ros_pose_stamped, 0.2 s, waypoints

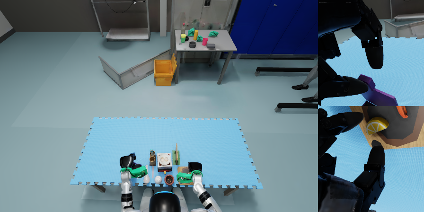R 286 -187 55, -1 0 -100, 99 16 -1, 39, tips -3 60 135, -5 107 134, -43 38 56. L 334 204 144, 30 -4 -95, -95 11 -30, 23, tips 10 -72 132, 9 -100 133, -38 -38 66. Camera -45 6 1182, 64 2 -77, -1 -100 -3
right_pose: {position: {x: 0.2861, y: -0.1871, z: 0.0546}, orientation: {x: -0.650, y: -0.760, z: 0.003, w: 0.006}}
right_gripper: {position: 0.0386}
right_thumb: {thumb_x: -0.0033, thumb_y: 0.0599, thumb_z: 0.1349}
right_index: {index_x: -0.0052, index_y: 0.1074, index_z: 0.1337}
right_middle: {middle_x: -0.0428, middle_y: 0.0384, middle_z: 0.0562}
left_pose: {position: {x: 0.3339, y: 0.2039, z: 0.1436}, orientation: {x: -0.659, y: 0.736, z: -0.116, w: 0.102}}
left_gripper: {position: 0.0234}
left_thumb: {thumb_x: 0.0105, thumb_y: -0.0722, thumb_z: 0.1316}
left_index: {index_x: 0.0089, index_y: -0.0998, index_z: 0.1333}
left_middle: {middle_x: -0.0375, middle_y: -0.0376, middle_z: 0.0665}

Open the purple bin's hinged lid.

right_pose: {position: {x: 0.2863, y: -0.1875, z: 0.0548}, orientation: {x: -0.650, y: -0.760, z: 0.003, w: 0.006}}
right_gripper: {position: 0.0352}
right_thumb: {thumb_x: -0.0033, thumb_y: 0.0595, thumb_z: 0.1350}
right_index: {index_x: -0.0053, index_y: 0.1078, index_z: 0.1338}
left_pose: {position: {x: 0.3701, y: 0.2004, z: 0.1344}, orientation: {x: -0.667, y: 0.743, z: -0.038, w: 0.034}}
left_gripper: {position: 0.0203}
left_thumb: {thumb_x: 0.0104, thumb_y: -0.0716, thumb_z: 0.1318}
left_index: {index_x: 0.0087, index_y: -0.1004, index_z: 0.1336}
